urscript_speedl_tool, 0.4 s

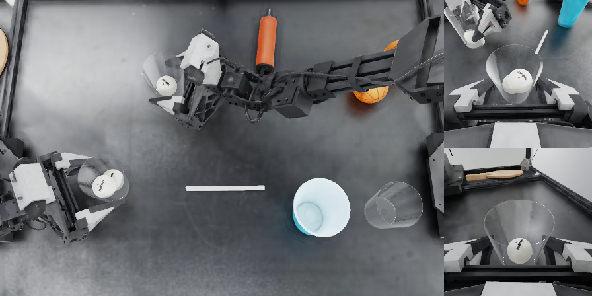R -119 765 352, -86 42 29, 32 0 95, 72. L -203 766 162, 81 42 40, 44 0 -90, 72. Camera 809, -1 96 28, 100 1 0

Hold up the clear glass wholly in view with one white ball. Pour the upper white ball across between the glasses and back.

speedl(in_tool([-0.001, -0.003, 0.000, 0.01, 0.00, 0.00]), a=5) # right
rq_move(47) # right
speedl(in_tool([-0.001, 0.000, 0.000, 0.01, 0.00, 0.01]), a=5) # left
rq_move(53) # left
